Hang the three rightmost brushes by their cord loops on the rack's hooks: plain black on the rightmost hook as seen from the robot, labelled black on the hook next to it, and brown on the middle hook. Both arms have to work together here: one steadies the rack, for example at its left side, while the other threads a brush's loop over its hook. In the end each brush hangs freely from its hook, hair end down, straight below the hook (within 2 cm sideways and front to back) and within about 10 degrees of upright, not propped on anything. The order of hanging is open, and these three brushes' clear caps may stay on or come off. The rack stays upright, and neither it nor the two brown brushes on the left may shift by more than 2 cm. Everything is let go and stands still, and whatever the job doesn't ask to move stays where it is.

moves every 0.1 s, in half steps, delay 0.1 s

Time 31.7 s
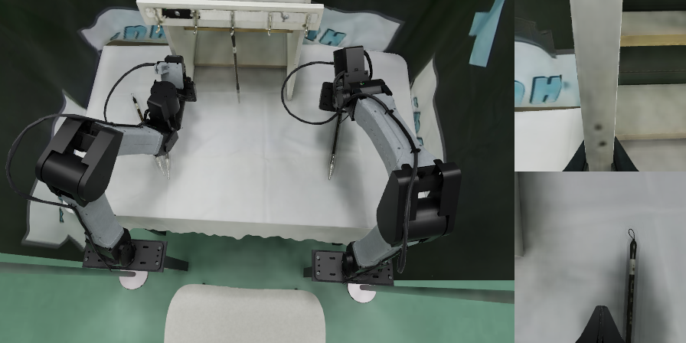C571 R556689366506586551599501487000 L449686391505515599600501495012

R502504498
R502504498
R517528512490502501520
R529546523484504504520
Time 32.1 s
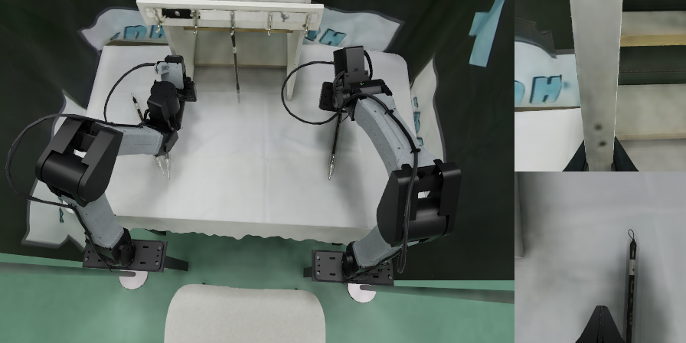C571 R556689366506586551599502486003 L449686391505515599600501495012

R533558531481506506514
R529550525482504506500
R518538516485502508511
R510528515487500507511
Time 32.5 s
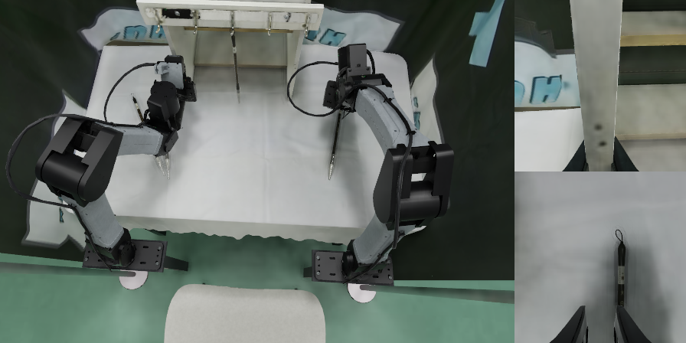C571 R561697370508589544598501481022 L449686391505515599600501495012

R510528515487500507506
R511532511487500507500
R511530505486500505500
R509526505486498505500
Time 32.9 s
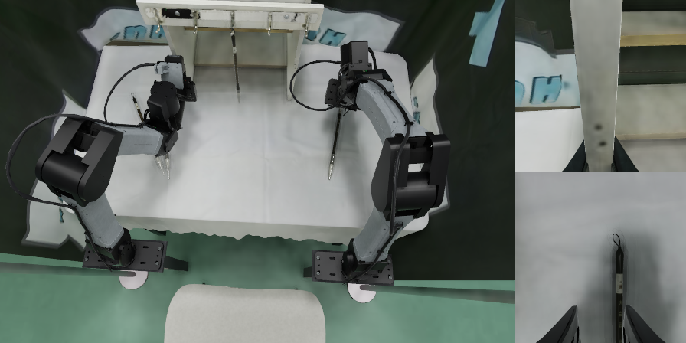C571 R563700372507591540598502480030 L449686391505515599600501495012

R507522507488498505500
R507522507488498505500
R506524503488498505500
R504522502490498505500
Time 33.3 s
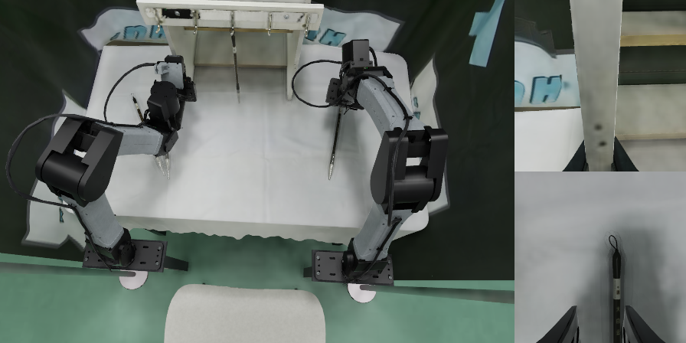C571 R564703373506592538598502479030 L449686391505515599600501495012

R504516500492498505500
R502512500492498505500
R502510500492498505500
R502510500492498503500
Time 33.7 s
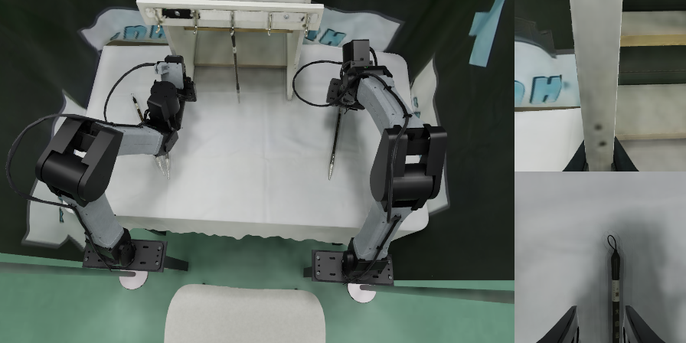C571 R564704374506593537598502478030 L449686391505515599600501495012

R502510500494498503500
R500510498494496503500
R500508496
hold
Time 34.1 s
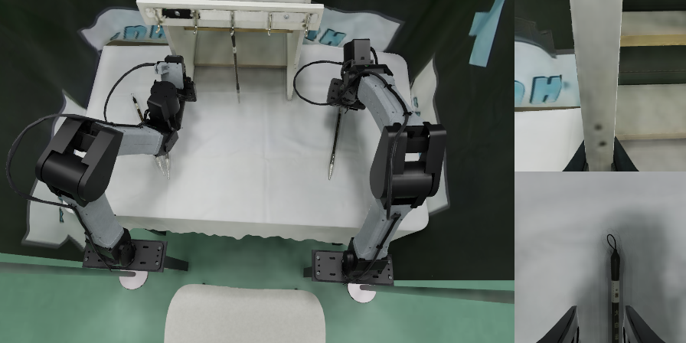C571 R565705373505594534598503479030 L449686391505515599600501495012

hold
hold
hold
R506516499496502500500
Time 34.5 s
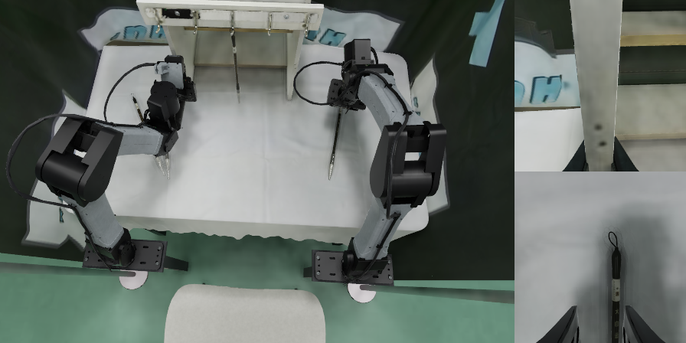C571 R564705373504594534598503480030 L449686391505515599600501495012

R510532497492502499500
R514544497490502499500
R513546493488502499500
R514536495492502499500
R508518497
